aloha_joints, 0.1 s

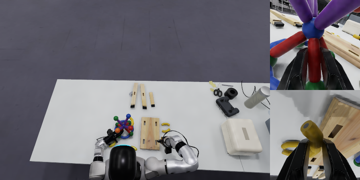R joints -73 -105 96 -29 -67 -43 13, 194 -237 65, 25 9 -96, -22 98 3, 16. L joints 5 10 0 5 -20 6 -57, 279 44 52, 57 -82 0, -78 -54 33, 17. Camera -103 -45 1184, 54 -1 -84, -1 -100 0
[0.085, 0.171, 0.001, 0.085, -0.344, 0.098, -0.999, 0.20, -1.274, -1.840, 1.671, -0.511, -1.175, -0.757, 0.221, 0.19]

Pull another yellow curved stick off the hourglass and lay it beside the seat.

[0.085, 0.171, 0.001, 0.085, -0.344, 0.098, -0.999, 0.00, -1.199, -1.825, 1.735, -0.468, -1.297, -0.662, 0.136, 0.00]
